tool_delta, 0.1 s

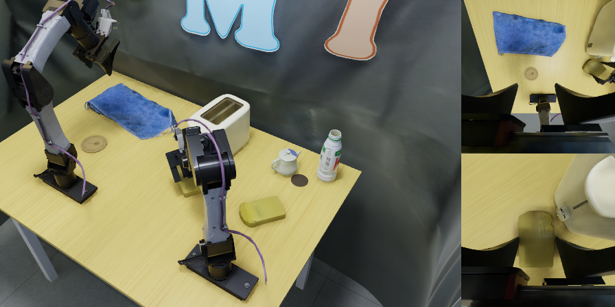R -142 1027 988, -29 70 65, 91 -1 42, 86. L -438 756 1217, 25 89 38, 84 -1 -54, 87. Camera 1065, 0 69 73, 100 0 0

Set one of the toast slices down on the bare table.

R490500506500498501501 L500500500
